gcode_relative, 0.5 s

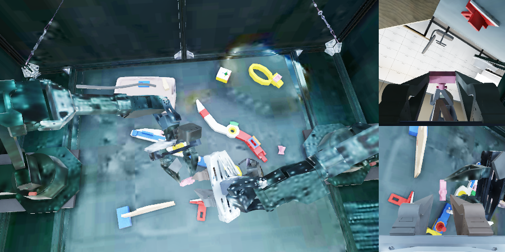R -79 3 179, 26 53 -81, 90 18 40, 28. L -55 32 140, -93 -25 -25, 34 -82 -45, 39. Camera -168 27 795, 37 -3 -93, -9 -100 -1

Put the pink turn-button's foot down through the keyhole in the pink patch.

T1 G91 G1 X3.6 Y8.9 Z-12.0
T2 G91 G1 X0.0 Y0.2 Z0.0 A0.0 B0.0 C0.0 S27.4
